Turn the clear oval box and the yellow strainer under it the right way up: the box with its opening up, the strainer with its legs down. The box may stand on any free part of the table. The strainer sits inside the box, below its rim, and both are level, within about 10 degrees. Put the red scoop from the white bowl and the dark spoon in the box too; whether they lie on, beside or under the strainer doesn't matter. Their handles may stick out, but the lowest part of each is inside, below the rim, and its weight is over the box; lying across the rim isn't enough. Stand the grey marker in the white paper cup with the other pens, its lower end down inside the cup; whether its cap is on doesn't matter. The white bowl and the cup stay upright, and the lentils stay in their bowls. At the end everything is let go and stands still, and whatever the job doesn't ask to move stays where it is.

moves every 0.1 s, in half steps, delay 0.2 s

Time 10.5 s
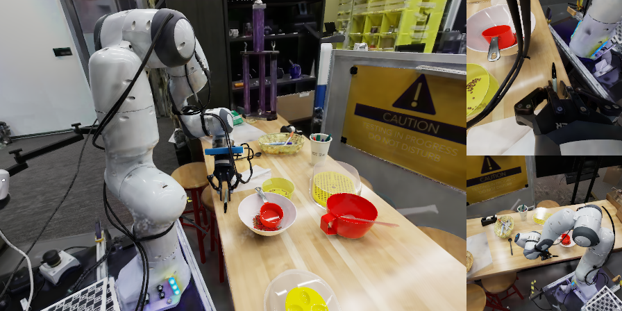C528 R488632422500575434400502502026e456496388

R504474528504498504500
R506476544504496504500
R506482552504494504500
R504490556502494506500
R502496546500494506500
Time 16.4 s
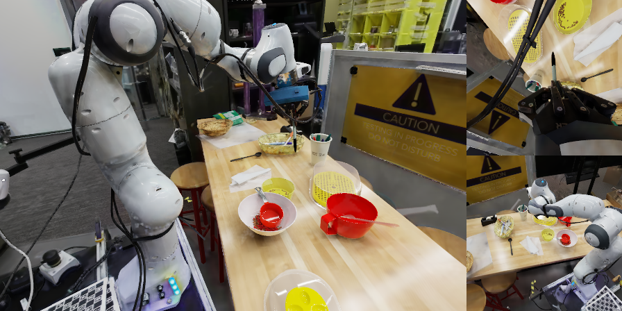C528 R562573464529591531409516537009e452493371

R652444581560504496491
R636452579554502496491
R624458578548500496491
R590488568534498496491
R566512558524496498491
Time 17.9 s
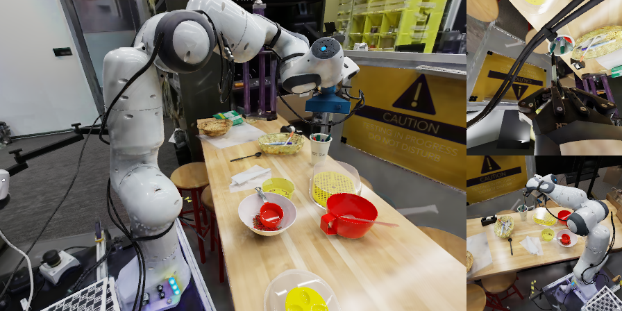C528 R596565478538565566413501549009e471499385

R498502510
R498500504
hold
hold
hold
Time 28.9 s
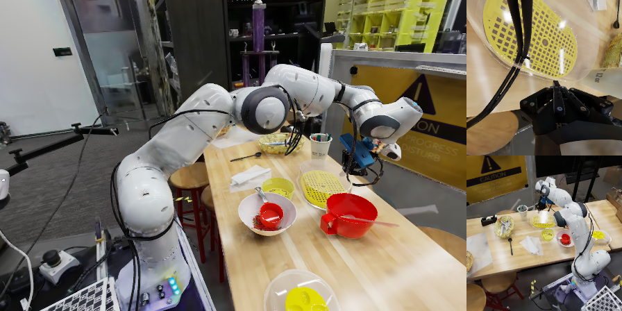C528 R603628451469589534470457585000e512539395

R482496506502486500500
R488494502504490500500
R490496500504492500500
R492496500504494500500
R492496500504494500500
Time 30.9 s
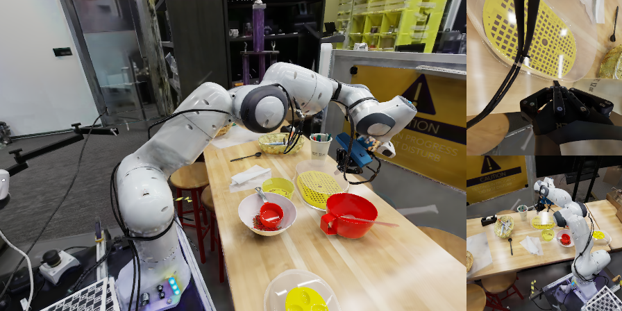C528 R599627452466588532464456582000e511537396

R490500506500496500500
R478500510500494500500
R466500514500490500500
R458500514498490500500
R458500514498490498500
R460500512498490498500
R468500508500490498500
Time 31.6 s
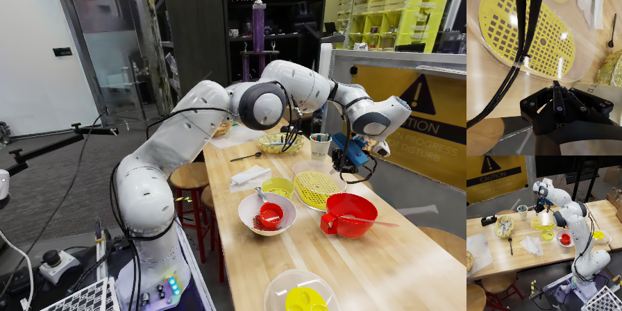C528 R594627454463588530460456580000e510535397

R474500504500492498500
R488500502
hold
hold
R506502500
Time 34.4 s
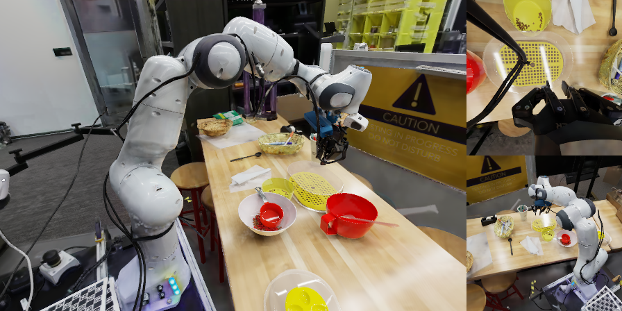C528 R578612450486598512495487599045e485509395

R448510526472604486519
R454504534476604484510
R462498546478606482500
R466494554480606482500
R470490558482604482500
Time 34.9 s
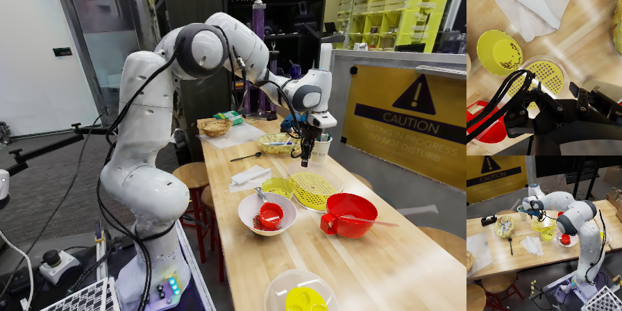C528 R567615456498600498554503584072e475505397

R474490560482602482500
R486498550484590484500
R496508542484580486500
R514532524486558492500
R526550508488542494500
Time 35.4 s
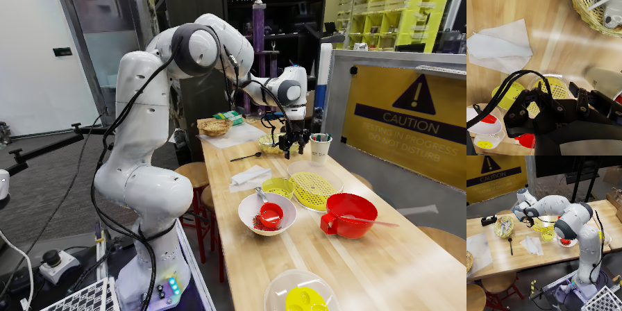C528 R559614467505599489591500542072e471506402

R532550498490528498500
R532542498492518498500
R528524506496512498500
R524510512498510498500
R520502514500510498500
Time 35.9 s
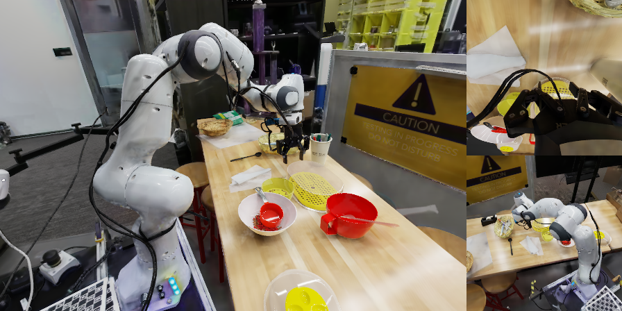C528 R560622466505598483596500529072e472509407

R520500514500510498500
R518502512500508500500
R518502512500508500500
R514504510500508500500
R508504508
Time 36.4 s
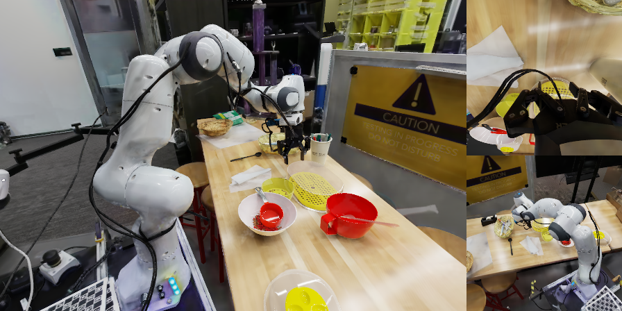C528 R561622467506598483596499527072e472510408

R502504504
hold
R496498498
R496496496
R496496496
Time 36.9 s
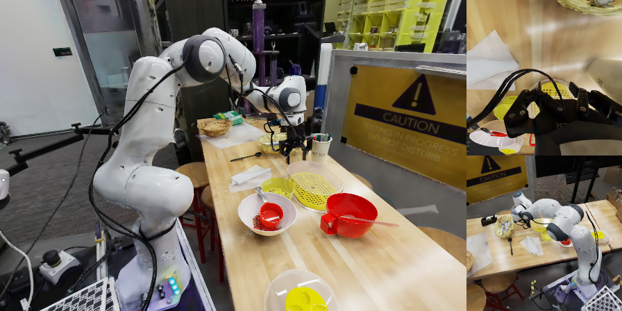C528 R563623468505598483597499524072e473511410

R496498498
R496498498
R496498498
R496498498
R496498498
R496498498
R496498498
R496498498
R496498498
R496498498
R496498498
R496500498
R496500498
hold
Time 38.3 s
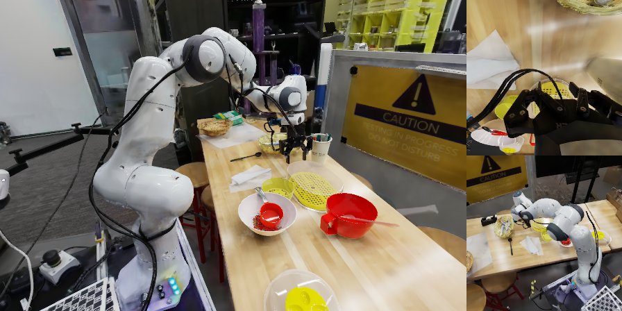C528 R563622468505598483597499524072e473511409

hold
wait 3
R500522498
R500542496498498502500
R502562494
R508576496
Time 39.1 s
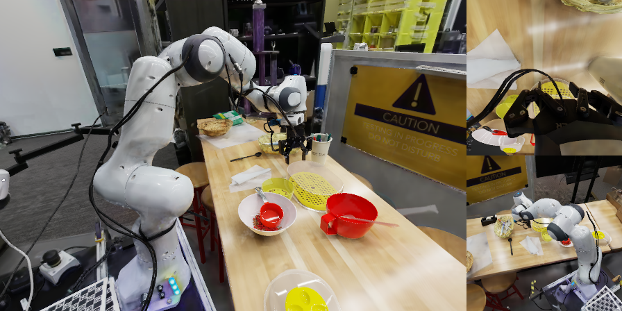C528 R561623467504598482597501524072e473511410

R514570500
R518560504
R520538508
R522522512
R522512512504498496500
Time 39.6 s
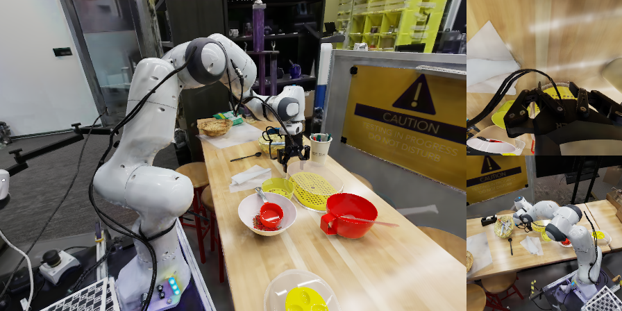C528 R560632465503598481597502524072e474513411

R522510512506498496500
R520514512
R518520510
R516526508
R516530508
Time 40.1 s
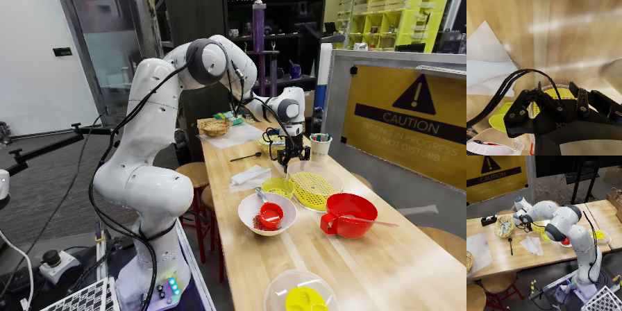C528 R561633466504598482597501524072e474514412

R518526508
R520522510
R518520508
R518520508
R518520508
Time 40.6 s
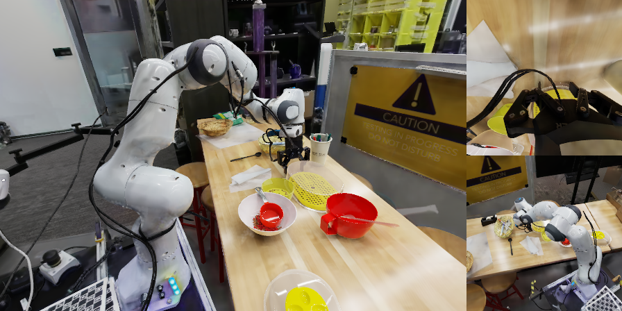C528 R561634466504598482597501524072e474514412

R518520508
R516518506
R514514504
R500500500
hold
hold
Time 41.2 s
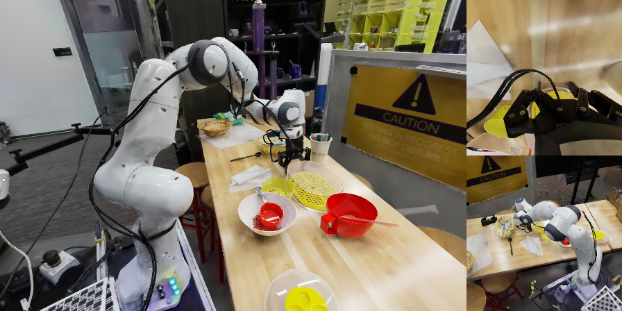C528 R562635466504599484597500525072e475514412

hold
R500500500500500500491
R500500500498500500491
R498500500498500500460
R492502496496500502460
R492504496496500502460
R492506494496500502460
R492506494496500502460
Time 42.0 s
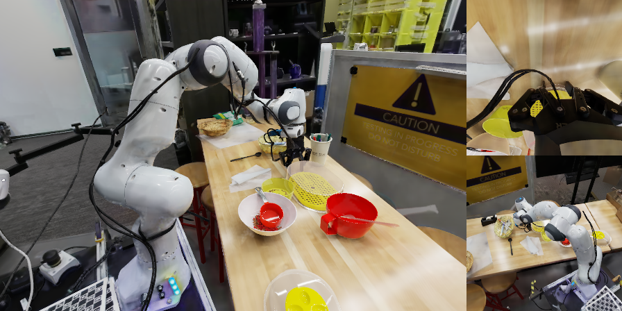C528 R563634467505599484597499525054e475514412

R492506494496500502460
R492506494
R492506494
R492506494
R492506494
R492506494
R492506494
R492498496496498502490
R490488498496494502490
R488488502496486502490
R486486506496478502490
R482486510496472502490
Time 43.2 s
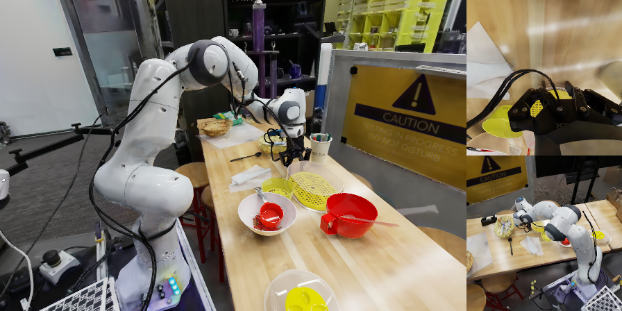C528 R563634467505599484596499527054e475514412

R480486512498468500490
R482476512498470500490
R500500500500500500490
R500500500500500500490
hold
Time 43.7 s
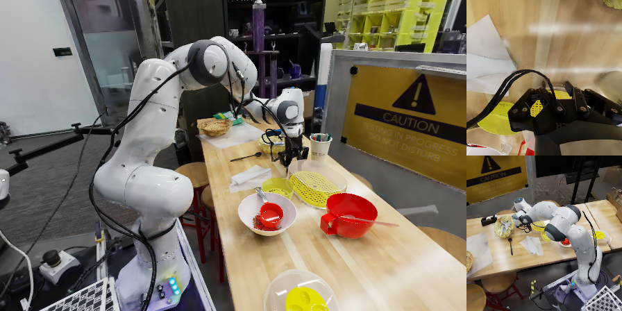C528 R561634469506599484592501539054e475514412

hold
R502478498
R502456498
R498422502500496498490
R494390504500488498490
R490352506498484498490
R486326506498484498490
R484308502498484498490
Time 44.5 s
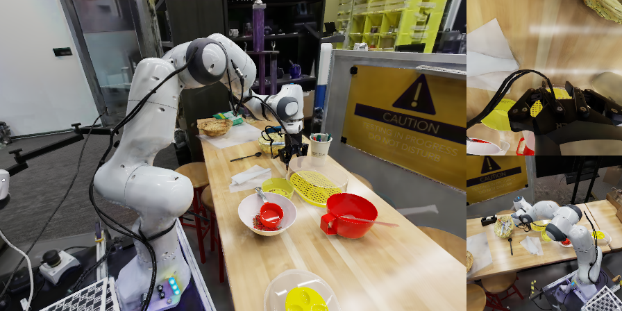C528 R561626470507599485591500541054e473511409

R484298498498482498490
R478310480496462498490
R472326466496442498490
R462350450496420498490
R452368440496404498490
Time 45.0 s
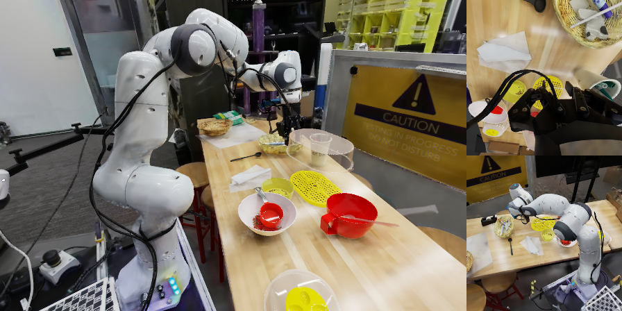C528 R558596472509599487582499557054e467503398

R442382430496394498490
R434386426496390498490
R432388424498386498490
R432388424500386498490
R434388422500386498490
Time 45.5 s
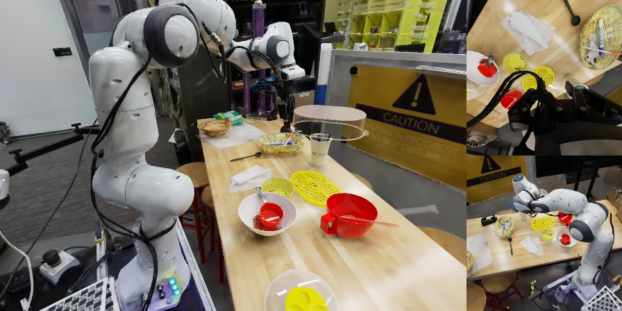C528 R551575465516599495532500595054e460496381

R434390422498386496490
R436392426498386496490
R436396430498386496490
R440406442494386498490
R444416452490386500490
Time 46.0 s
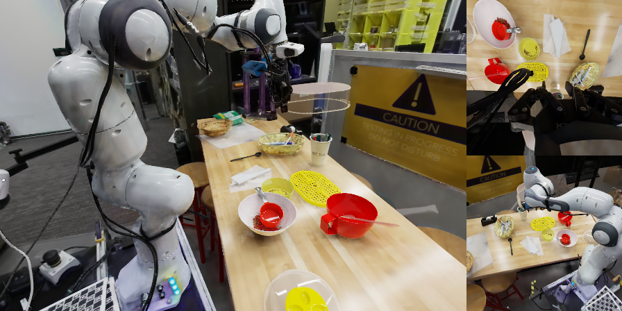C528 R540556456515599507461499592054e453493361

R450432470482388500490
R454442488476390500490
R462454512470392500490
R468462528464394498490
R476472542458396496490
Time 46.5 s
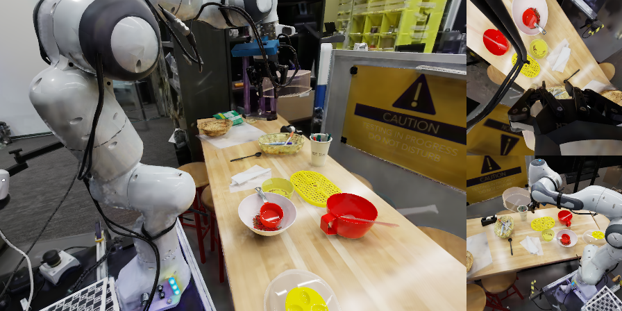C528 R528545452508599506410504543054e452494354

R482478552452398494490
R486480560450398490490
R488480566450400488490
R490474574450400480490
R490470580452402474490
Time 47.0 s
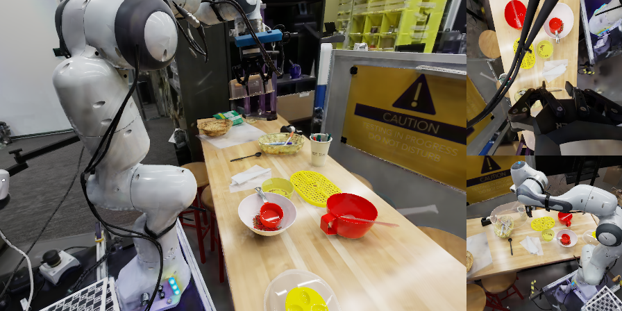C528 R519545462512598487404508475054e454493366

R492464590458404464490
R494460596462406458490
R498456606468408448490
R504454616476408442490
R506456622482408438490
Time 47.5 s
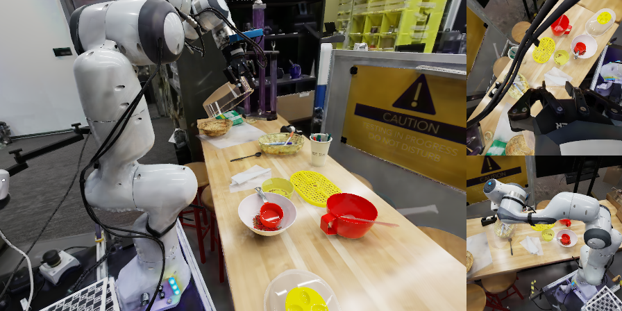C528 R514544479543588478440509421054e452494379

R504460622484408436490
R504464624488410434490
R500466624490410434490
R498474630494412430490
R495482634498416428490
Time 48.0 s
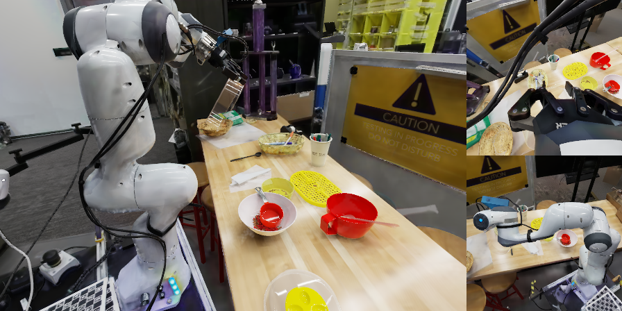C528 R513540505579561506499512401054e449494382

R495500644508424426490
R497518654520432428490
R499540662530444432490
R501554668538452436490
R501560656538460448490
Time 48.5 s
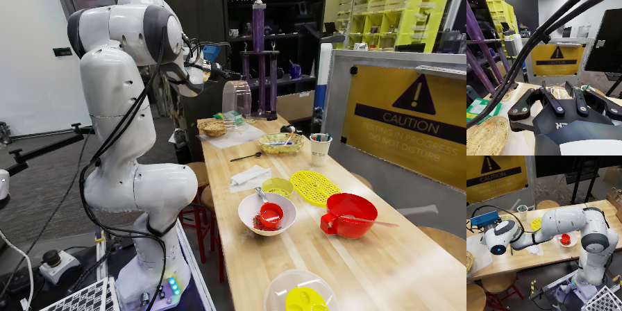C528 R511543532585518549550501413054e449496389

R501558646538466456490
R504548608532478468490
R504542576526486480490
R502520548520492488490
R502498532516494492490
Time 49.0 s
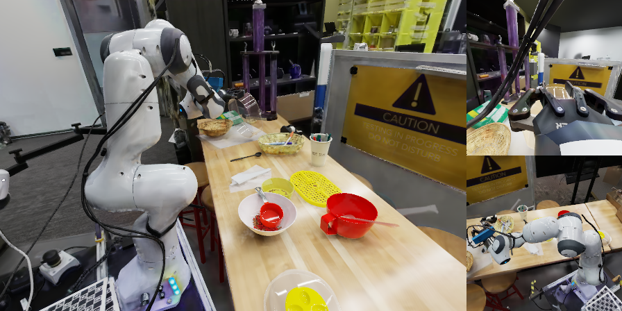C528 R511563552575489566566497425054e449505409

R502472522514496494490
R500458516514496496490
R500458514514496496490
R500458514512496496490
R500458514512496496490
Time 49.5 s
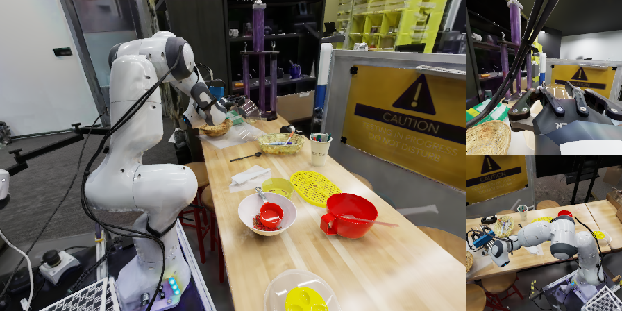C528 R511567555574487566566497425054e449509415

R500458514512496496490
R502464510510498496490
R502478506508498498490
R502490502
hold
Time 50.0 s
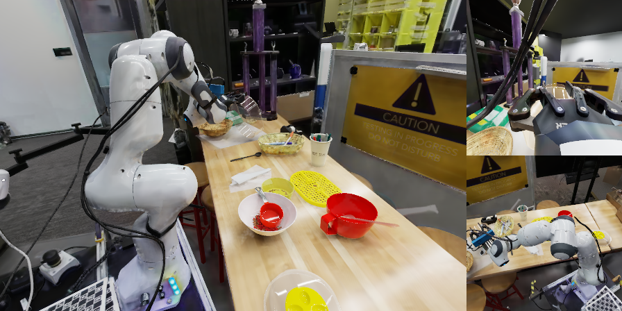C528 R511562556573483566567499426054e449509415

hold
hold
hold
hold
hold
hold
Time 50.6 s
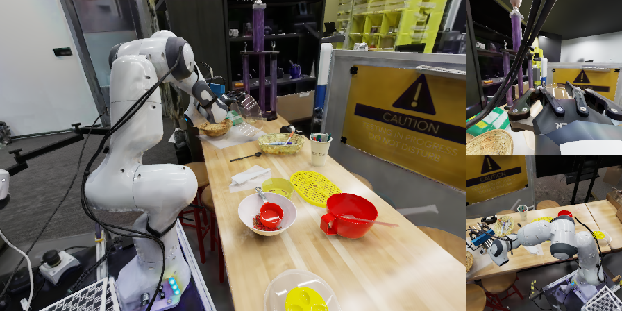C528 R512562556573482567568500426054e449509415

hold
R494512496
R490524494
R488528494
R488526494498498500490
R492520494
R494514492
R496510492
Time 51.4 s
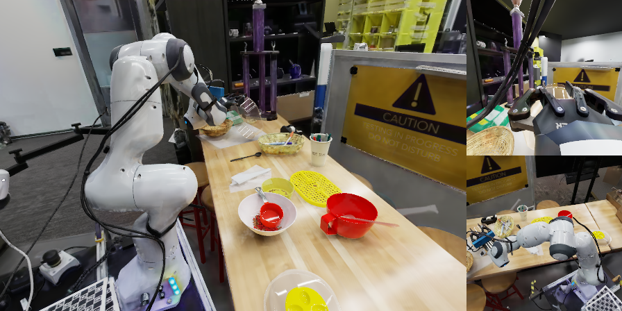C528 R510566557572482567568500427054e449510416

R498510492
R498514492
R498516492
R498518492
R498520492
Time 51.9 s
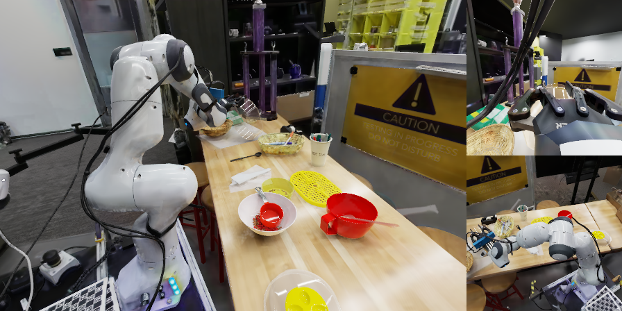C528 R510568557572482567568500427054e449511417

R496520492
R496518492
R498518492
R498518492
R498518492
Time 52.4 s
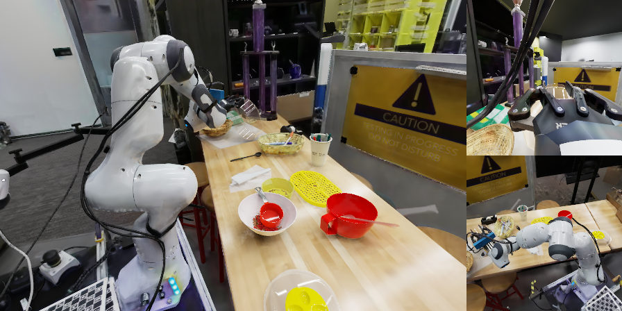C528 R510568557572481567568500427054e449511417

R498518492
R498518494
R498518494
R498516494
R486516480494500506490
R472514468492500508490
R458516452488500512490
R448518442486500514490
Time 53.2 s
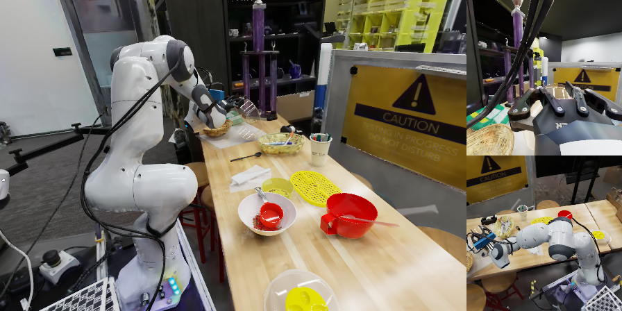C528 R510568556572481567568500427054e448510416

R438522432484502518490
R432524426482502520490
R428532424480502520490
R428536424478500520490
R430542426476500518490
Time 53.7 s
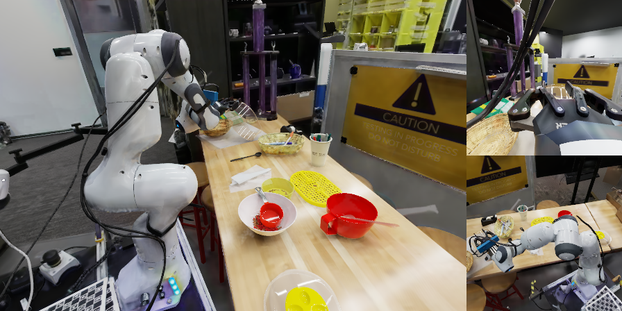C528 R501571547573489568568501427054e447505409

R434546428476500518490
R436550432478500518490
R440554434478500518490
R442558438478500516490
R446560440478500516490
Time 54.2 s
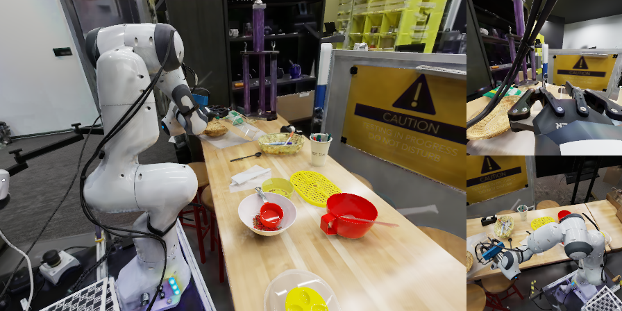C528 R489579536573501569569501427054e445501402

R448562442478500516490
R452564446480502516490
R456566450480502514490
R458566452482502514490
R462564456484502512490
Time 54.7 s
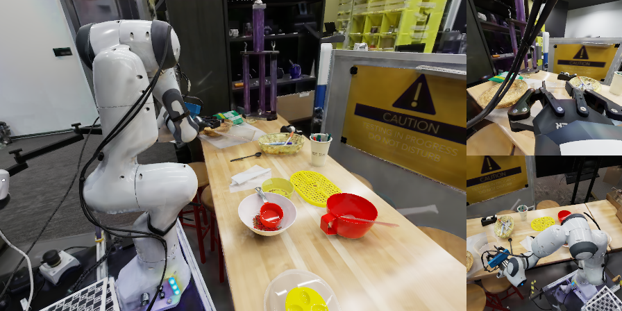C528 R479592527572512568569500428054e443500399

R464564462486502512490
R466562468488502512490
R468562472490502512490
R474548482492504510490
R478532490496504510490
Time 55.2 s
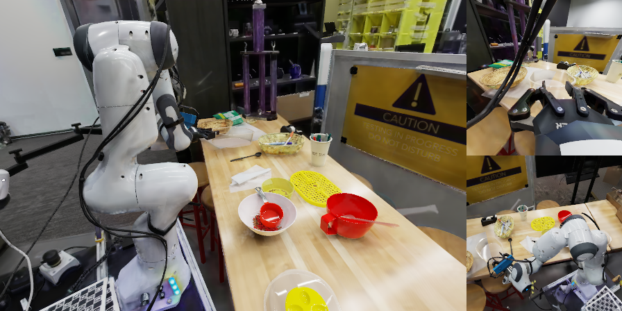C528 R473604520571520567569497428054e442500400

R484514498498504508490
R488500502500504506490
R490492504500504506490
R490490506502504506490
R492490506502504506516
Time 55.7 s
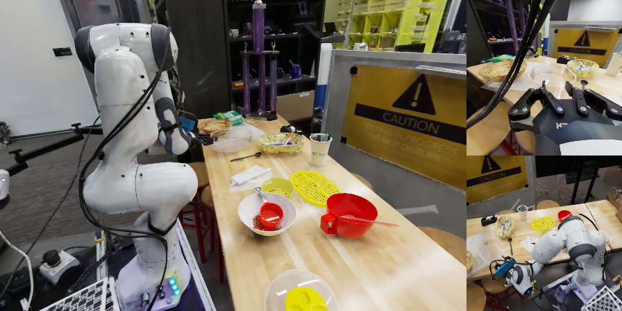C528 R472608518571523567569498428054e441501402

R492490506500502504516
R492490506500502504516
R492490506500502504511
R492490506
R492488508
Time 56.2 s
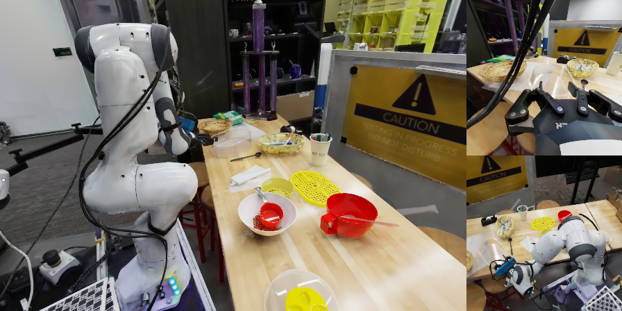C528 R471609518571523566569499427070e441501402

R494490506
R498492504
R500496502
hold
hold
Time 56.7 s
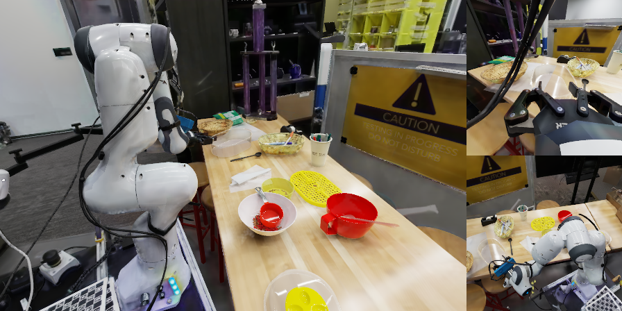C528 R470607519571524566568501427070e441501401

hold
R504500498
R504500498
R504500498
R504500498
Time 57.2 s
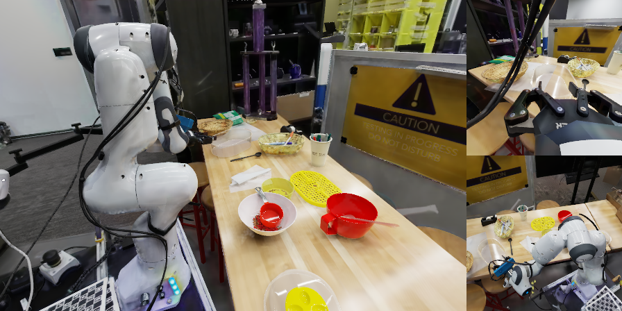C528 R470607519571524566568500427070e441501401

hold
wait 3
R490482490
R480466480
R486458472506506506460
R492458466512510510460
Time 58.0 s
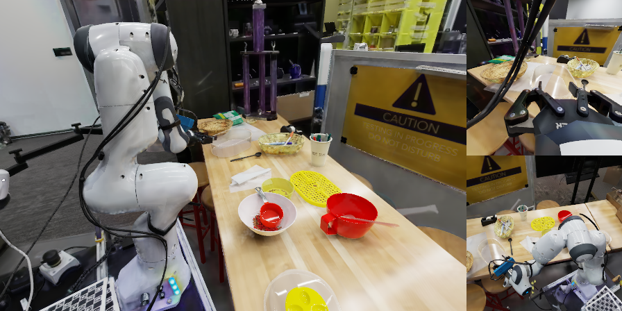C528 R470606519571525566568500426070e442500400

R528474464528524522460
R560492466542536534470
R592508466556550544479
R614516466564558550488
R624520466568564552500
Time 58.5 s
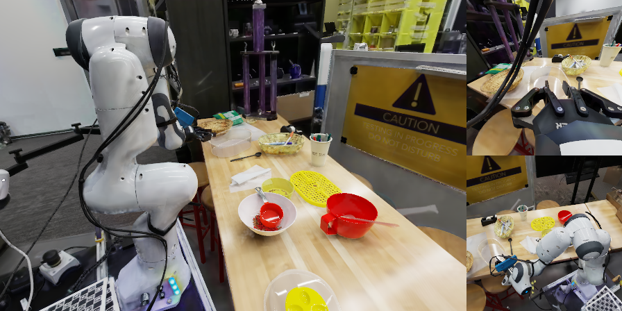C528 R475602513577527558554521419031e443498395

R626522468568566554500
R624528466566568554500
R624534464564570556500
R626540456560572558500
R630542450556572558500
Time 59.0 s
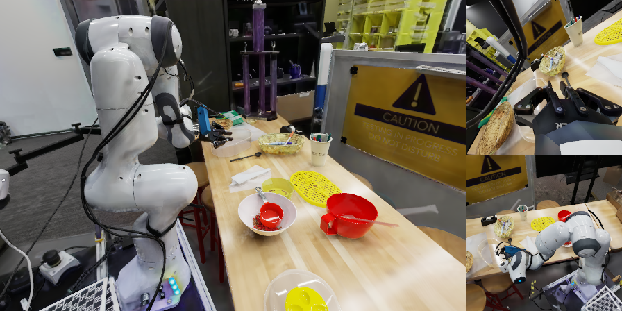C528 R499604504586537535504564423028e447498395

R632544437552574558500
R634544429548576558500
R634542421546578558500
R632542417544578558500
R628536410544580556500
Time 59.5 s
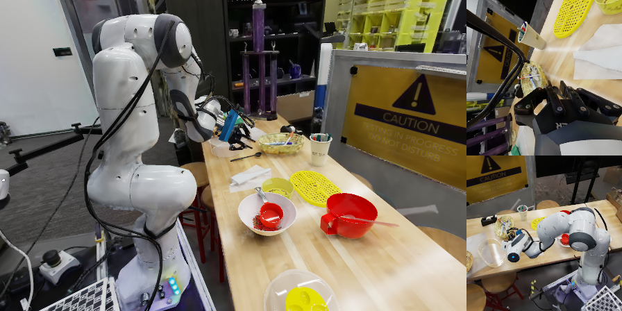C528 R524612491577563511446572457028e454498394

R622534402544580552500
R612526392542580548500
R600518384542580544500
R584506372544580536500
R569498360544582532500
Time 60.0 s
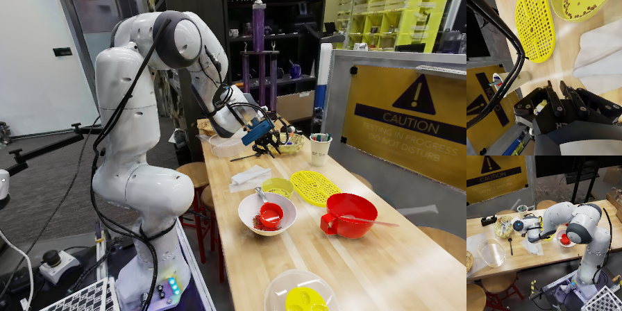C528 R548616472552586500415551516028e461497389

R549490346544584526500
R535482336544588524500
R523476334544590520500
R515472336546590520500
R505488354542582516500
